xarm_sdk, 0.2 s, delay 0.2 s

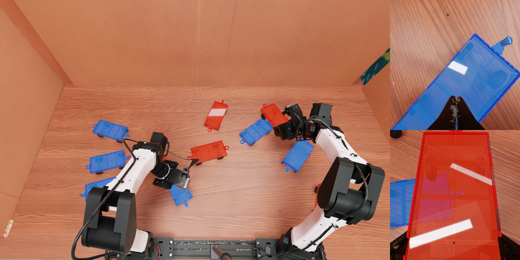R 470 -305 101, 57 31 -76, 45 -89 -3, 71. L 226 144 76, -16 -40 -90, -93 36 1, 0. Camera 17 54 890, 48 2 -88, 1 -100 -2
right.set_servo_cartesian([470.3, -304.9, 101.0, -177.7, -40.4, 25.3])
right.set_gripper_position(616)
left.set_servo_cartesian([226.1, 144.0, 76.2, 179.4, -25.8, -110.7])
left.set_gripper_position(0)

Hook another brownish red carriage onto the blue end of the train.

right.set_servo_cartesian([426.9, -263.8, 127.4, -180.3, -44.1, 35.5])
right.set_gripper_position(507)
left.set_servo_cartesian([225.3, 143.8, 73.1, 178.9, -25.9, -110.5])
